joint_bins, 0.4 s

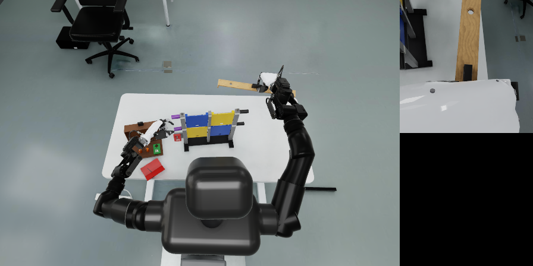R joints 108 -23 -38 36 -29 17 -10, 644 -239 323, 23 52 -82, 97 -6 24, 12, tips -54 121 196, -56 171 188, -64 128 153, -84 130 144, -104 131 134. L joints -13 33 -71 -88 80 -12 -5, 460 191 201, 15 -98 -13, 97 12 21, 32, tips 39 125 192, 44 183 195, 56 130 159, 76 134 150, 96 137 141. Camera -93 30 1190, 47 2 -88, 3 -100 -1

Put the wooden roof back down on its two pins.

128 129 126 128 130 127 128 0 128 128 128 128 128 128 128 128 128 128 128 128 128 128 128 128 128 128 128 128 128 128 103 128 128 128 128 128 128 128 128 128 128 128 128 128 128 128
